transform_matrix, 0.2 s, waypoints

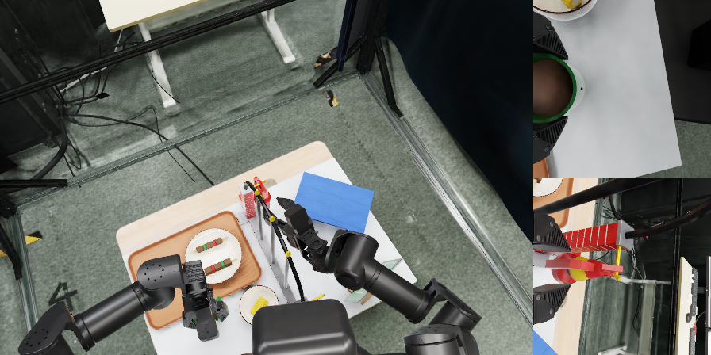R 497 -10 169, 75 41 -51, 48 -88 0, 40. L 207 213 79, -17 -1 -98, -16 99 1, 68. Camera 17 39 1359, 44 -3 -90, -11 -99 -2
right matrix: 0.447 0.479 0.755 0.497 0.247 -0.878 0.411 -0.010 0.860 0.002 -0.511 0.169; gripper: 0.040
left matrix: -0.972 -0.159 -0.173 0.207 -0.159 0.987 -0.013 0.213 0.172 0.015 -0.985 0.079; gripper: 0.068

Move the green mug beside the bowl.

right matrix: 0.448 0.479 0.755 0.497 0.247 -0.878 0.411 -0.010 0.859 0.002 -0.512 0.169
left matrix: -0.972 -0.161 -0.172 0.203 -0.161 0.987 -0.017 0.203 0.173 0.011 -0.985 0.079; gripper: 0.027
